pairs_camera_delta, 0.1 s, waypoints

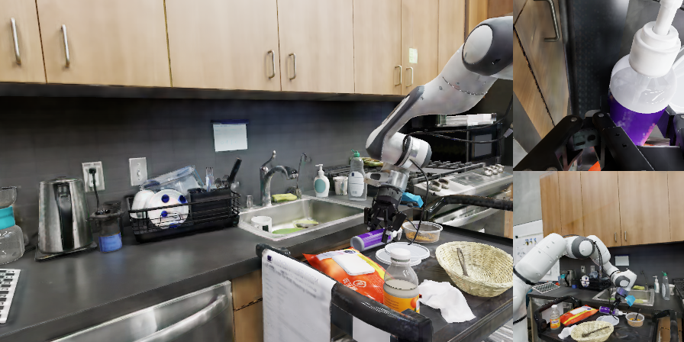R 380 211 986, -33 92 -20, 53 1 -84, 46. Camera 382, -6 -99 -12

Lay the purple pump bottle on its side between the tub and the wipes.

position x=-3 y=+7 z=+13 rotation rx=+2.0 ry=+1.4 rz=+2.9 grip=-39
